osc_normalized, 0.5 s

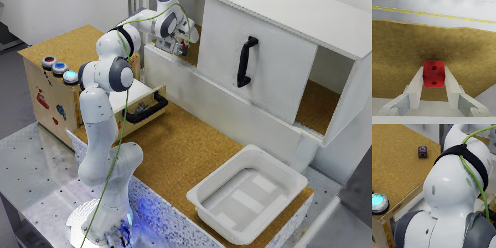R 678 258 274, 49 5 -87, -11 99 0, 33. Camera -639 -867 1262, 59 48 -65, 67 -74 6

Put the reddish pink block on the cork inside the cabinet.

[-0.001, 0.003, -0.003, 0.008, 0.007, -0.003, 1.00]
